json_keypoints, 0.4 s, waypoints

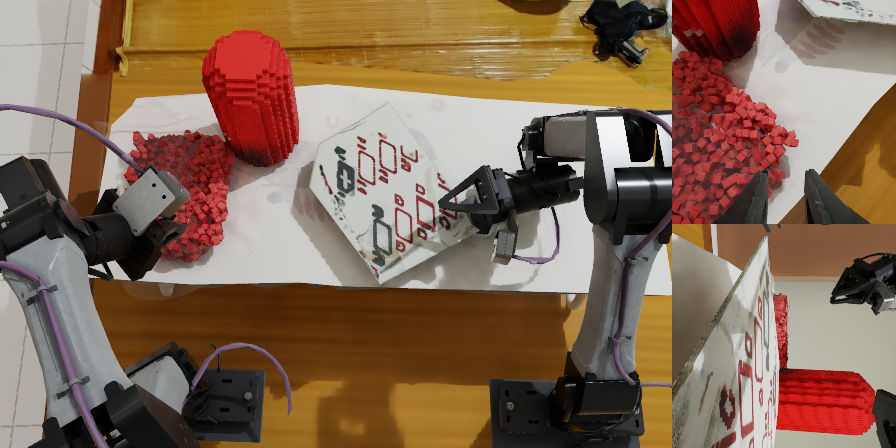R 272 -95 84, -25 96 -9, -3 9 100, 89. L 210 287 173, 44 -47 -77, -72 -69 1, 19. Camera -47 50 933, 33 2 -94, 4 -100 -1
{"right": {"points": [302.0, -210.3, 95.5, 274.0, -99.4, 30.2, 270.5, -89.8, 138.3]}, "left": {"points": [157.8, 343.1, 264.9, 196.3, 273.5, 172.9, 224.1, 300.3, 172.4]}}

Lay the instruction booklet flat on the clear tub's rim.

{"right": {"points": [303.1, -212.4, 97.3, 275.3, -101.5, 31.6, 271.9, -91.8, 140.6]}, "left": {"points": [157.9, 343.0, 265.0, 196.3, 273.6, 172.9, 224.2, 300.3, 172.5]}}
